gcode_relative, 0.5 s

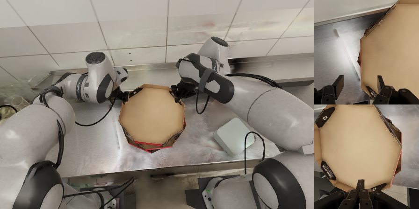R 429 -122 386, -17 37 -91, -6 -93 -37, 1. L 466 174 338, -1 -4 -100, -21 -98 4, 62. Camera 28 1 1213, 42 -3 -91, -8 -100 -1

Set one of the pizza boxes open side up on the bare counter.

T1 G91 G1 X0.0 Y0.0 Z0.0 A0.0 B0.0 C0.0 S0.1
T2 G91 G1 X1.4 Y0.2 Z-39.8 A0.0 B-0.2 C0.1 S46.8
